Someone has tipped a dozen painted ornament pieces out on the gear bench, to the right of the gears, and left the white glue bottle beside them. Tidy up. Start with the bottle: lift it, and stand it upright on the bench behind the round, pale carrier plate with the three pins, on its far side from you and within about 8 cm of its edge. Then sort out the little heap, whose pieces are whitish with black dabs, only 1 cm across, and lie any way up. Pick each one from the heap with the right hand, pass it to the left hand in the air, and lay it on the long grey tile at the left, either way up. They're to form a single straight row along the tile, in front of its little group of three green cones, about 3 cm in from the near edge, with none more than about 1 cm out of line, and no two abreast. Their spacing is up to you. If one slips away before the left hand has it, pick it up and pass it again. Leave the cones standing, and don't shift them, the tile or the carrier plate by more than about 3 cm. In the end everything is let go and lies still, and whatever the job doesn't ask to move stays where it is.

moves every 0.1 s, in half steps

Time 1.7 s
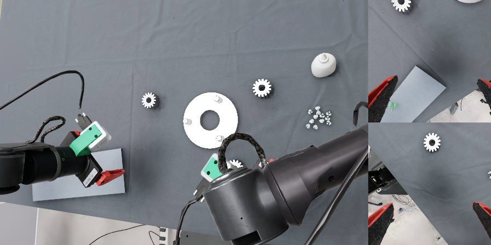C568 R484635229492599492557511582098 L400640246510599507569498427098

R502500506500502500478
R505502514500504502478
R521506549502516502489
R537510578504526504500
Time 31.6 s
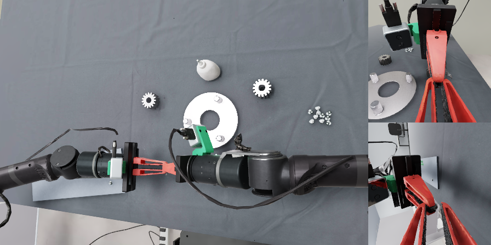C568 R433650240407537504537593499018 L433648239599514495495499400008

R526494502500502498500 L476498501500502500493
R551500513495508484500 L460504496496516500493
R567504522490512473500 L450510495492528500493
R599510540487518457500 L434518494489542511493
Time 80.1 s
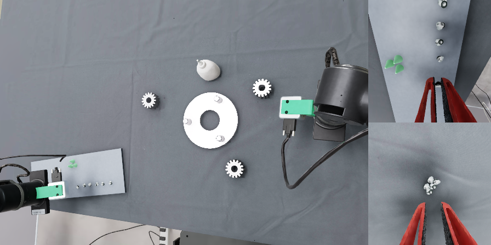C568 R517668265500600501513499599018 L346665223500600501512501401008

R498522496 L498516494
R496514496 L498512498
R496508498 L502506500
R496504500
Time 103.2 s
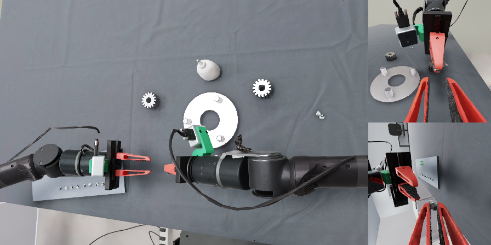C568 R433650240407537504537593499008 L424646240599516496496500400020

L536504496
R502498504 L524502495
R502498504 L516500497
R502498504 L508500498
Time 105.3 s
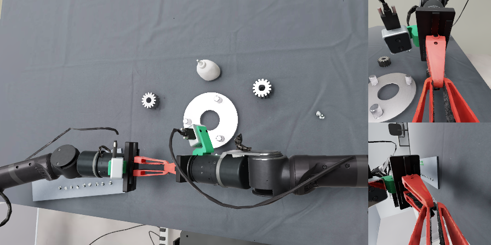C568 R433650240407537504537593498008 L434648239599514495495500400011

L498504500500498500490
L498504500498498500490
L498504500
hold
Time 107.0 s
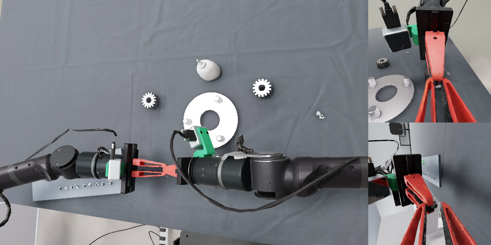C568 R435648239407538503538593502018 L431648238599514493493499400008

R578512529530494466500 L410516495501510516493
R611524546541488447500 L385510485501518524493
R632526556550480435500 L363512480500522532493
R646526566550472429500 L345516481501520544493
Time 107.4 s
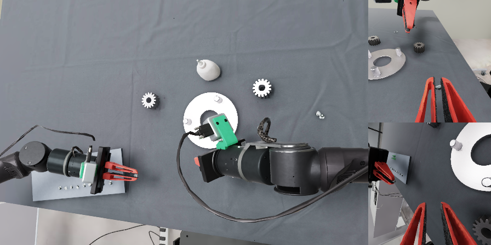C568 R455652246425566507564568536018 L408652234592533480480496402008

R648524567544468429500 L341516479501516550493
R648526565536462430500 L341514479501512558493
R648530563528456430500 L342512475502506564493
R648534563518454433500 L346510475506498568493
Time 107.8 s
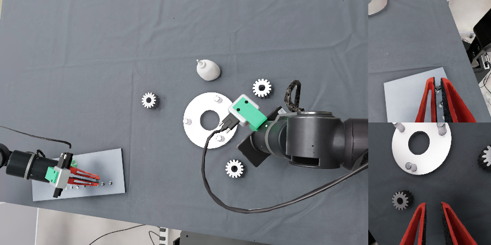C568 R483658257461592508566522571018 L376658229568569475478486403008

R646536560510452435500 L344510473506492570493
R633538552501454444500 L344508471510486574493
R619538543491458450500 L346510471514480575493
R580534525490472467500 L362508468520476567493
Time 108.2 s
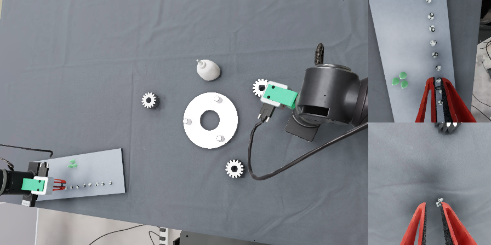C568 R508664267493600503542500591018 L345662226526596489498490401008

R545530513493486480500 L376508467522474561493
R522532501495494488500 L416510467512482541493
R514534493496500492500 L450514475505490524493
R509528487494500496500 L481520483501494510493
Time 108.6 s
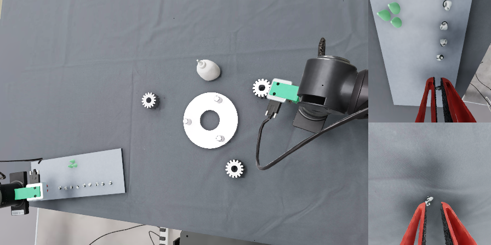C568 R510668269498600501538499592018 L329664222500600501512501401008

R509520489496500496500 L497522488
R510512491 L504516494
R510510491 L504510496
R510508491 L504504498
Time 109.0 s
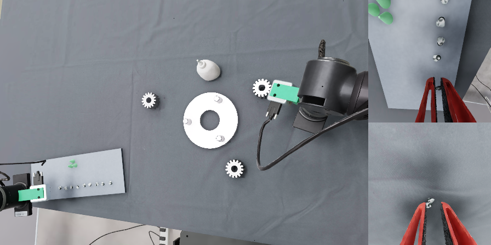C568 R511670269498600501538499593018 L329667221500600501512501401008

R510508491 L502502498
R510508493
R508506494 L504500498
R506502498 L504500498
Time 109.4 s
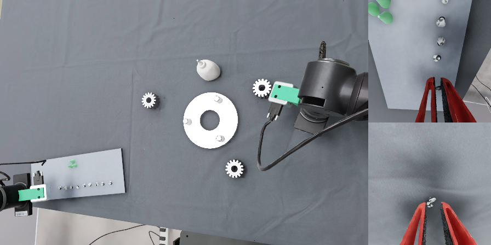C568 R511670268499600500538500592018 L329667221500600501512501401008

hold
hold
hold
hold
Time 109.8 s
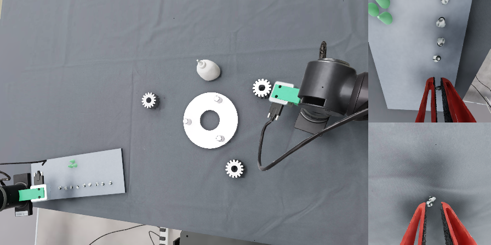C568 R511670268500600500538500592018 L329667221500600501512501401008

R500504500498504500500 L502508498
R500508500500506500500 L502516498
R498516498500510500500 L502524498
R498522496500514500500 L500528498
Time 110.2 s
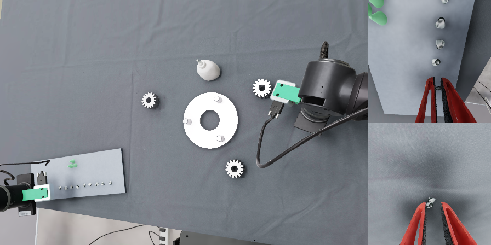C568 R512672268500600500544500590018 L329670221500600500512500401008

R498524496500510500500 L500522498
R498522496 L500516498
R496516498 L500508500500500500514
R496510498 L500504500500500500513
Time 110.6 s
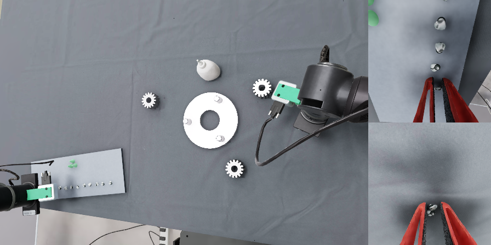C568 R512676268501600500546500589018 L329673221500600500512500401014

R496504500500500502482 L498502500500500500510
R498502500500500502482
R500502500500500500493
R500502500500500500493
R500502500500500500493
L500494500
L500490500
R500496500 L502474502500502498500
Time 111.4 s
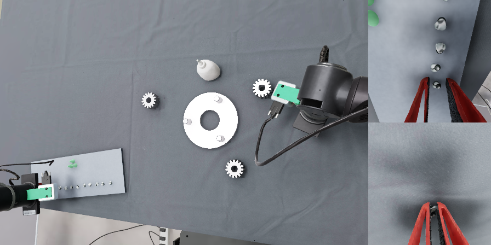C568 R512676268500600500546500589008 L330672221501600500512500401020

R500488500 L506462502
R496468498500500502493 L529460508493506484500
R494450500500502504493 L557464513484514471500
R468444494505514514493 L594464529481518451500
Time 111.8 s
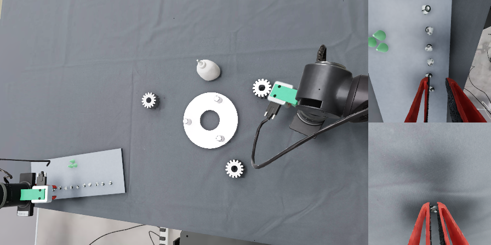C568 R510672267498600499546502589008 L336666220512599492505492400020

R445448487509526521493 L624466537480522435500
R404450470508538540493 L639466542486520429500
R377450459505548552493 L645466542490516428500
R367452450495548558493 L644466538494510430500
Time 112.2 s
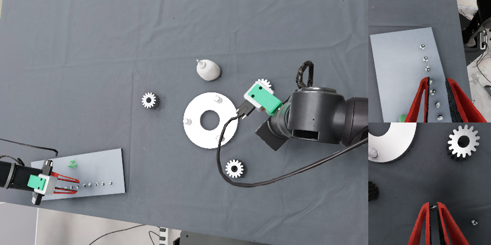C568 R488661261468594509572518567008 L366658227559577476481484403020

R363458446488548563493 L646468537496504430500
R360466442476544566493 L646470531498496434500
R358470436468538570493 L646470527498492438500
R356476434460532568493 L646470523501488444500
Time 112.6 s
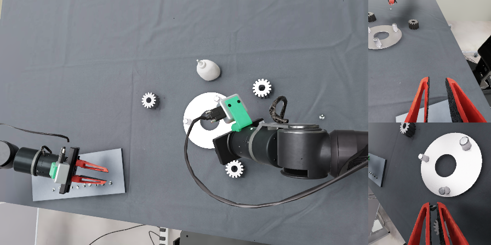C568 R459653253431571512570563534008 L395650234588542480480495402020

R356480428452526569493 L648470525501482450500
R372486437451518561493 L635472518500482460500
R393494446457510551493 L623472513498482466500
R432498464472504530493 L592482505497488478500
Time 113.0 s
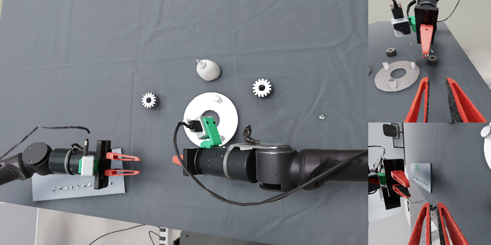C568 R437650243409541506541591503008 L419646240598518494494501400020

R461500476485500515493 L568492498495494488500
R483496489494500506493 L546500497500498494500
R496498496 L536504494
L524502495
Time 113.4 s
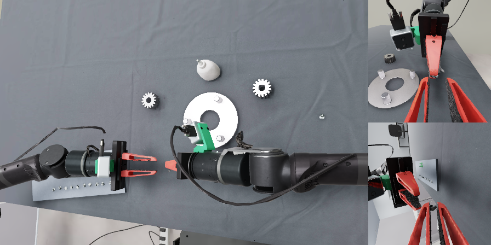C568 R433650241407537505537593499008 L427646240599515496496500400020

L514500497
R500496500 L506500498
L504500498
hold
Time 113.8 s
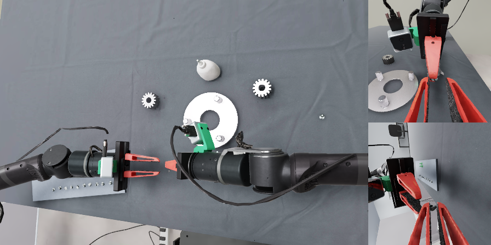C568 R433650241407537505537593499008 L429646240599514496496500400020

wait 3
L504500500
L508502500
L518508499
L528512498
L524510501
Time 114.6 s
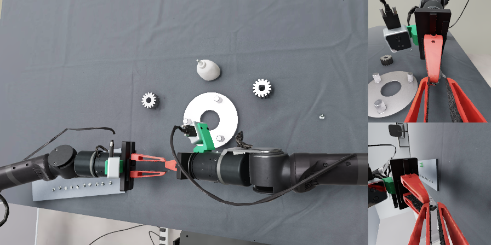C568 R433650241407537505537593499008 L432648240599514496496500400020

L516506499
L506504502500500500480
L502504500498500500480
L500502500500500500492
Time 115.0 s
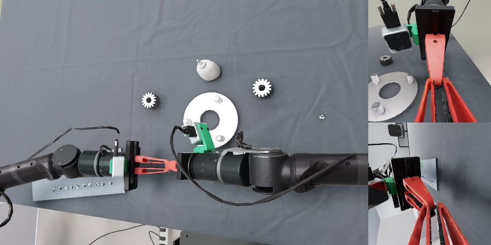C568 R433650241407538504538593498008 L434649240599514496496500400008

L500500500500500500493
L500500500498500500493
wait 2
R500500500500500500514
R500500500500500500511
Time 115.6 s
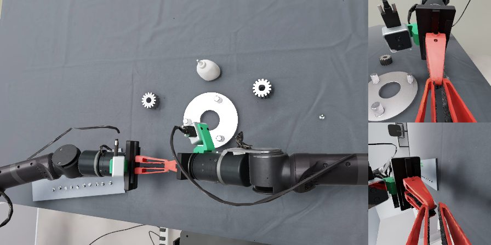C568 R433650241407538504538593498015 L434649240599514496496500400008

R500500500500500500507
hold
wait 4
R502500500 L496500500
R504498500 L494500500
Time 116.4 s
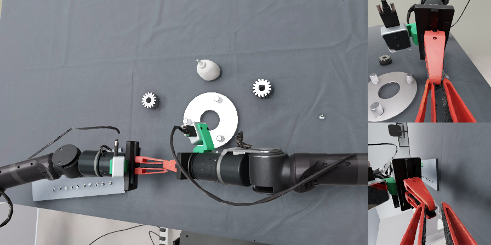C568 R433650241407537505537593499018 L434649240599514496496500400008

R516496499 L482500501
R526492500500500498500 L472498502502500502493
R551496513499504484500 L444504497502504508493
R572502524500506472500 L423508492503508512493
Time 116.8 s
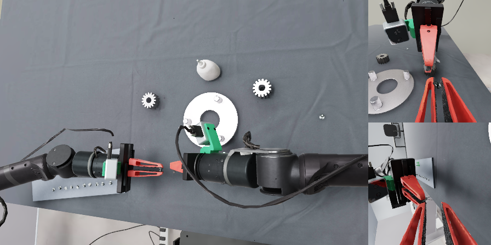C568 R440650241410544504544590497018 L428648238598515492492499400008

R604508538501510456500 L391514490503512524493
R629512548499514444500 L369518488504514532493
R644512558498516440500 L353518487506512540493
R646512562498516440500 L349520487503510544493
